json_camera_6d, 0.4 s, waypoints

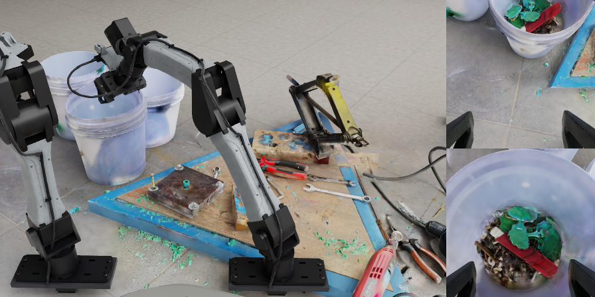R -288 -143 1318, -48 35 80, 69 -41 59, 74. L -467 -119 1146, 25 41 87, 90 23 -37, 73. Camera 835, 0 -83 -56
{"right": {"position": [-0.288, -0.143, 1.318], "rotation": [-0.538, -0.842, 0.051, 0.694, -0.407, 0.594], "gripper": 0.074}, "left": {"position": [-0.467, -0.119, 1.146], "rotation": [0.359, -0.879, 0.312, 0.898, 0.235, -0.372], "gripper": 0.073}}

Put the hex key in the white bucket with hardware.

{"right": {"position": [-0.144, -0.127, 1.288], "rotation": [-0.444, -0.886, 0.132, 0.770, -0.302, 0.562], "gripper": 0.074}, "left": {"position": [-0.467, -0.119, 1.146], "rotation": [0.359, -0.879, 0.312, 0.898, 0.235, -0.372], "gripper": 0.074}}
